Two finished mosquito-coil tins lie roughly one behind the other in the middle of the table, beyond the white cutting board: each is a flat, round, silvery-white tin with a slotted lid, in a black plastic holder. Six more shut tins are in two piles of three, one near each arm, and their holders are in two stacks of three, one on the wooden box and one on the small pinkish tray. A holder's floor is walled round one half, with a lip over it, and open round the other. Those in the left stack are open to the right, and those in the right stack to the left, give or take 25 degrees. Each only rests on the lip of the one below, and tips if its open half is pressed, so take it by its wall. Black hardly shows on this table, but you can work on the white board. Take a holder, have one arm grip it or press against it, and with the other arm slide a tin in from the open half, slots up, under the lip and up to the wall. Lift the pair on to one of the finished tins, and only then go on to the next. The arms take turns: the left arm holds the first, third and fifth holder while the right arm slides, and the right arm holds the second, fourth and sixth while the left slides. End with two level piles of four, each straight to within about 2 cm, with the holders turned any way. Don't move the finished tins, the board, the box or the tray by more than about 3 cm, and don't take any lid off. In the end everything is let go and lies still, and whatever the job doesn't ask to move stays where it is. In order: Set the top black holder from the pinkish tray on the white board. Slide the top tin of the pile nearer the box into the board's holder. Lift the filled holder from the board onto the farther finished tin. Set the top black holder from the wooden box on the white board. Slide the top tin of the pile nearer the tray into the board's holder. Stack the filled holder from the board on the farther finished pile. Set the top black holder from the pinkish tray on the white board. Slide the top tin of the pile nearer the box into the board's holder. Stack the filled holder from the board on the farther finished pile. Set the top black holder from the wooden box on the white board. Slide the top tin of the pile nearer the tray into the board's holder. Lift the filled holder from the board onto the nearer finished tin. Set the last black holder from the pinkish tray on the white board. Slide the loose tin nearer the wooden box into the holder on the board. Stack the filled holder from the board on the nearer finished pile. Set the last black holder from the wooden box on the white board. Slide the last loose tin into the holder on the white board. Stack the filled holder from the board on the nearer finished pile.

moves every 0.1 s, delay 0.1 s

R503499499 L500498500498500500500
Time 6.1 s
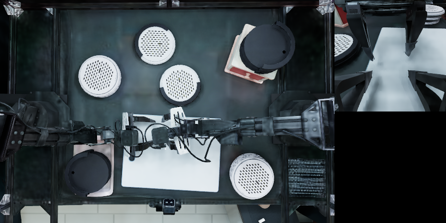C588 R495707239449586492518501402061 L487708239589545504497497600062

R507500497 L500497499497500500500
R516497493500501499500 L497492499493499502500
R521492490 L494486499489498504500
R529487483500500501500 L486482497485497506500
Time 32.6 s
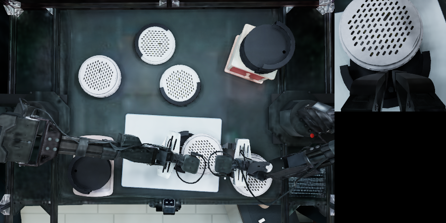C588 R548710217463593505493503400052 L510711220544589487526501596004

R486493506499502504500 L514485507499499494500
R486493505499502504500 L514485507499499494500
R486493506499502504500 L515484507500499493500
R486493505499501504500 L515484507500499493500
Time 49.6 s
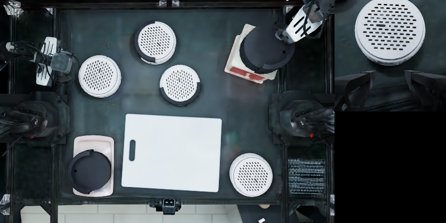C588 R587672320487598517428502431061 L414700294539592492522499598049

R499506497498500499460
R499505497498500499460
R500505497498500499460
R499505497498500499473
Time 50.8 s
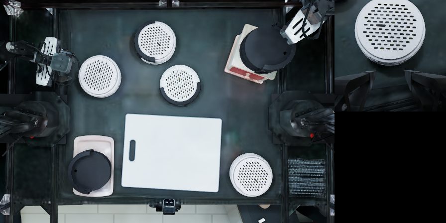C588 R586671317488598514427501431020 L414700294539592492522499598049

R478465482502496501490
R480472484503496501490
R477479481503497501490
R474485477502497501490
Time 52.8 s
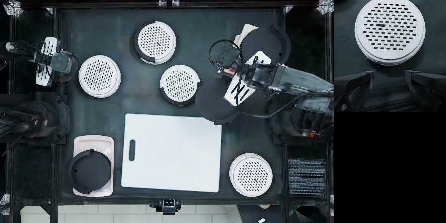C588 R545675278485598513439501421020 L414700294539592492521499598049

R481516482501497500490
R479518481501498500490
R475520476501497500490
R480515482501497500490
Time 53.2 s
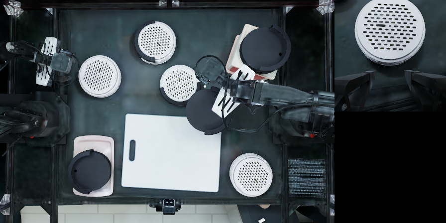C588 R538681270485598513441502419020 L414700294539592492521499598049

R479513483501497501490
R475514481501497502490
R470516476500496502490
R476510482500497502490
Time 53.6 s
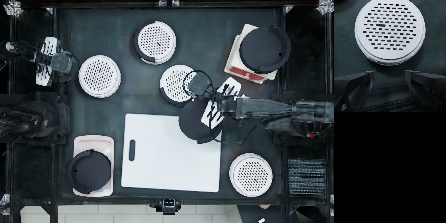C588 R532689263486598512444503417020 L414700294539592492521499598049

R475509482501497503490
R472511481501498503490
R469514476501497503490
R476509482501497502490
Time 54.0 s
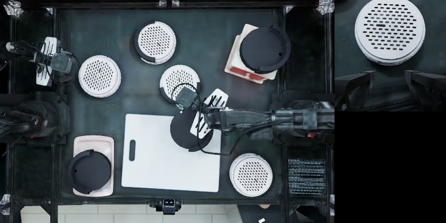C588 R524695255486598512446502416020 L414700294539592492521499598049

R475509481500497503490
R473511480500497503490
R472512478500497503490
R476507482501497503490
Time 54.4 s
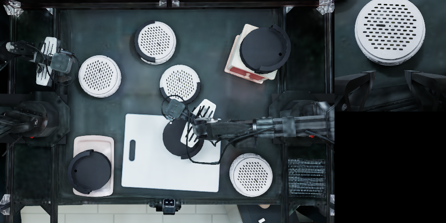C588 R517701248486598511449502414020 L414700294539592492521499598049

R478504485501498503490
R480503488500498503490
R482501489500498503490
R485500491500499503490
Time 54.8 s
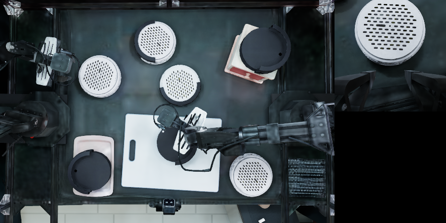C588 R512706243485598511451503413020 L414700294539592492521499598049

R486497491500499503490
R487497493500499503490
R489494495500499503490
R490494496500499503490
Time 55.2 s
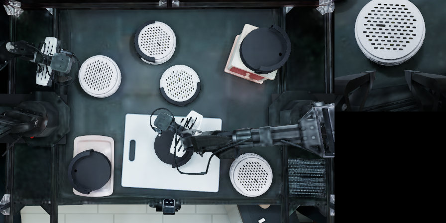C588 R510708241485598511451503413020 L414700294539592492521499598049

R489494495500499503490
R488496494500499503490
R489495494500499503490
R491493497500499503490
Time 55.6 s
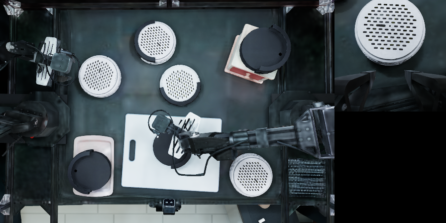C588 R508709239485598511452503412020 L414700294539592492521499598049

R492492499500499503490
R493492499500500503490
R493491499500499503490
R493491500500499503490
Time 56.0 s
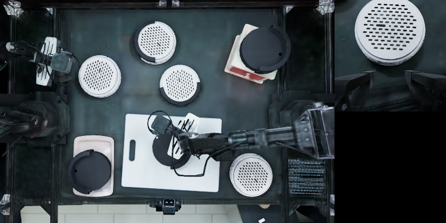C588 R508710239485598511452502412020 L414700294539592492521499598049

R495493499
R496494500
R497495499
R498495499
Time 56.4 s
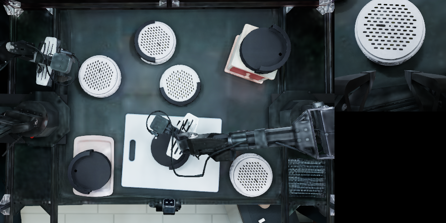C588 R506709239484598511452502412020 L414700294539592492521499598049

R499496500
R499496500
hold
hold
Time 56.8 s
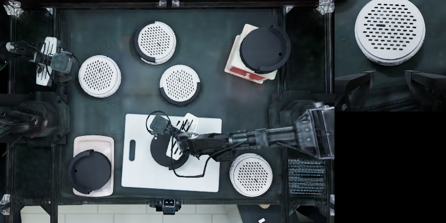C588 R506708239483598511453501412020 L414700294539592492521499598049

hold
R500503500
R500506500
R500508500
R502510500
R504510501501501498536
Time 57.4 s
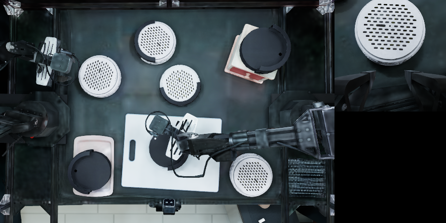C588 R505708239481598510453500412020 L414700294539592492521499598049

R505509501501501498536
R506510500500501497528
R506510501500501497509
R506510500500501497500
